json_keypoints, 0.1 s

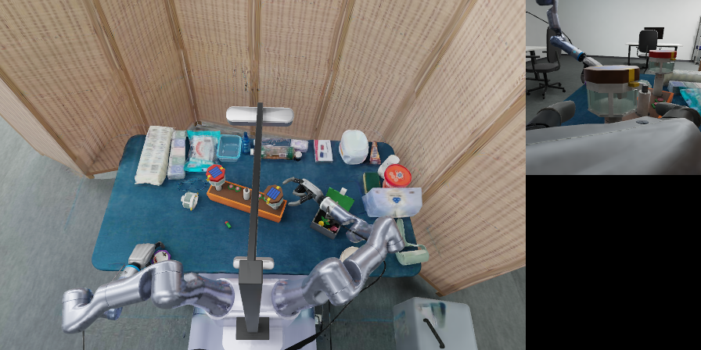R 424 -131 179, -23 97 0, 97 23 1, 88, tips -17 78 138, -22 154 133, -28 82 85, -45 82 78, -63 85 72. L 186 394 13, 2 -51 -86, 100 3 1, 92, tips 0 71 141, 10 154 148, 16 84 79, 34 89 74, 51 88 66. Camera -188 -7 1331, 52 -1 -85, 2 -100 3
{"right": {"points": [450.9, -247.7, 179.1, 371.4, -142.9, 178.3, 476.5, -118.7, 179.6], "thumb": [-16.8, 77.8, 138.0], "index": [-21.6, 154.3, 133.0], "middle": [-28.2, 81.5, 85.4], "ring": [-45.0, 82.3, 77.6], "little": [-63.1, 85.0, 72.5]}, "left": {"points": [183.8, 454.8, 116.5, 242.1, 396.0, 13.3, 130.6, 392.4, 12.7], "thumb": [-0.3, 71.0, 140.9], "index": [10.2, 154.0, 147.8], "middle": [16.2, 84.1, 79.1], "ring": [34.1, 89.4, 73.5], "little": [51.4, 87.6, 66.4]}}

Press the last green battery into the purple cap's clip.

{"right": {"points": [450.8, -247.6, 179.1, 368.0, -143.6, 178.2, 479.4, -117.8, 179.7], "thumb": [-16.7, 78.3, 137.7], "index": [-21.6, 154.0, 133.1], "middle": [-28.2, 81.6, 85.3]}, "left": {"points": [184.8, 454.6, 115.3, 245.8, 395.8, 12.2, 128.9, 392.2, 11.4], "thumb": [-0.3, 71.5, 140.6], "index": [10.3, 153.4, 147.9]}}
